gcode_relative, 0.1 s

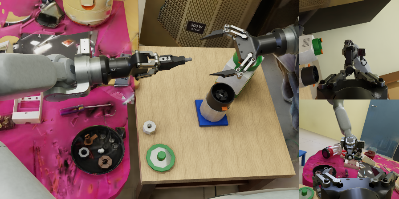R 493 -66 248, -9 97 -22, 96 14 22, 96. L 476 6 250, 8 -99 9, -20 7 98, 19. Camera 3 205 869, 50 -16 -85, -9 -99 14

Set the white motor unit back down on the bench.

T1 G91 G1 X4.2 Y-8.0 Z-3.0 A-3.6 B-1.4 C0.7 S96.4
T2 G91 G1 X0.1 Y1.9 Z-0.9 A0.0 B0.0 C0.0 S0.0
